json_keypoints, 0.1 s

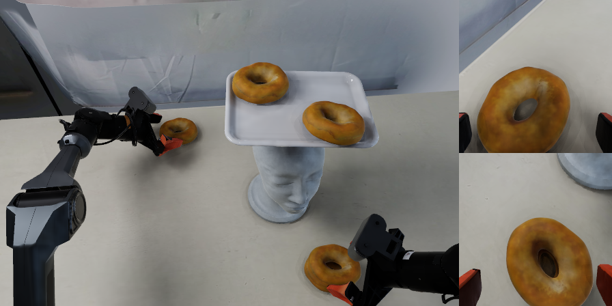R 189 -201 93, 35 44 -83, 76 -65 -3, 99. L 591 147 49, 41 -70 -58, -85 -52 3, 99. Camera -17 33 727, 61 -5 -79, -8 -100 0
{"right": {"points": [147.0, -254.6, 192.1, 143.8, -162.7, 94.8, 233.6, -240.2, 91.0]}, "left": {"points": [541.0, 231.4, 117.9, 539.8, 115.7, 50.4, 641.5, 178.1, 47.1]}}

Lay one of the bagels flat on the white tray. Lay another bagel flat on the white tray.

{"right": {"points": [154.5, -250.0, 175.5, 154.6, -158.7, 77.3, 244.4, -238.0, 76.7]}, "left": {"points": [549.1, 216.1, 108.8, 552.3, 100.3, 41.1, 652.9, 165.5, 40.5]}}
